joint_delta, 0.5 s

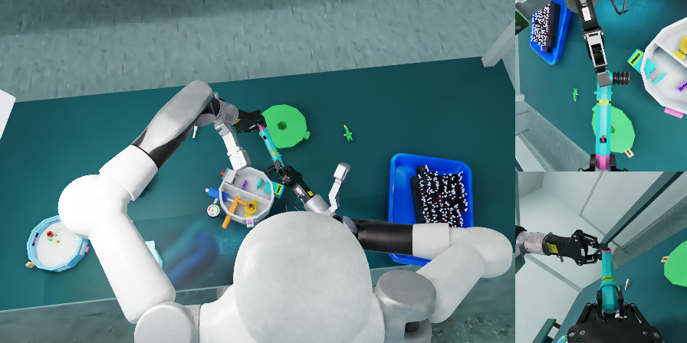R joints 46 54 -96 -118 100 -48 -7, 425 -40 214, 84 54 4, 36 -50 -78, 22. L joints -101 28 107 -69 -4 -36 -43, 538 12 250, 15 -57 -81, -17 79 -59, 21. Camera 8 51 1260, 36 -2 -93, -9 -100 -1

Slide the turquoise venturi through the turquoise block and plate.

R501500501501500499501478 L502497501495497497503512
